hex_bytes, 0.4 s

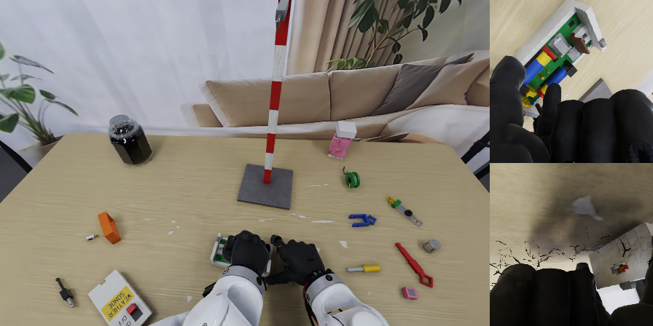R 81 611 205, -70 70 14, -20 0 -98, 71, tips -16 -94 213, 2 -189 207, -4 -128 129, 4 -129 100, 23 -132 101. L -7 549 182, -11 99 3, 21 -1 98, 34, tips -19 137 197, -6 175 189, -21 139 96, -6 135 87, 10 128 81. Camera 621, -1 74 68, 100 1 0

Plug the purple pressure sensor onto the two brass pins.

800800800800800800B5680080080080080080080080080080080080080080080091265375A7E356564BC1884E8547DA8307A07CB800800800800800800800800800
